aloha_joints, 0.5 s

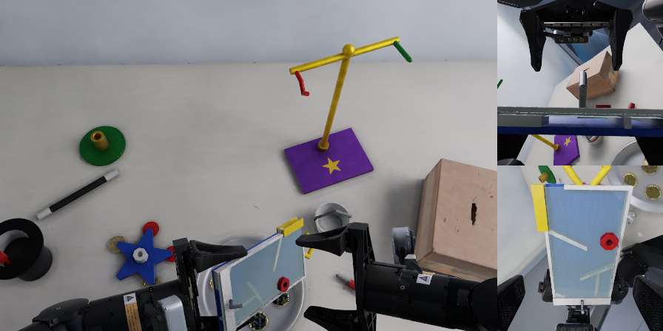R joints 17 52 -30 69 48 43, 153 -76 259, 26 85 -45, -73 -13 -67, 100. L joints -42 65 -15 46 -45 12, 144 19 242, 30 -94 -16, -72 -11 -68, 92. Camera 2 -2 862, 47 2 -88, 2 -100 -1
[-0.741, 1.133, -0.258, 0.798, -0.784, 0.202, 0.92, 0.299, 0.901, -0.527, 1.198, 0.842, 0.742, 1.00]

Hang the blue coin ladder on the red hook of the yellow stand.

[-0.745, 1.112, -0.250, 0.785, -0.831, 0.177, 0.80, 0.293, 0.911, -0.537, 1.212, 0.861, 0.739, 1.00]
